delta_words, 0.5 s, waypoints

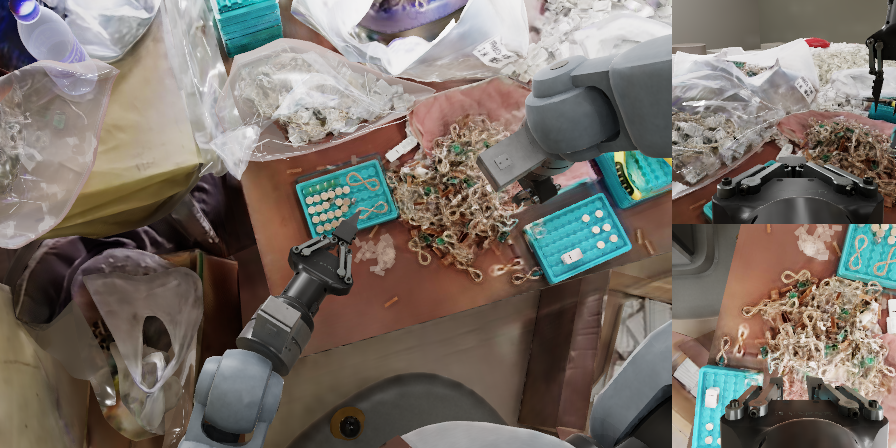R 239 1010 294, 0 100 0, -52 0 86, 24. L 29 1011 261, 48 34 81, 86 0 -51, 0. Camera 1117, 0 97 24, 100 0 0

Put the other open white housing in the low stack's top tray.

R left 106 down 19 away 90 tipaway 1 ccw 7 open 1 L right 0
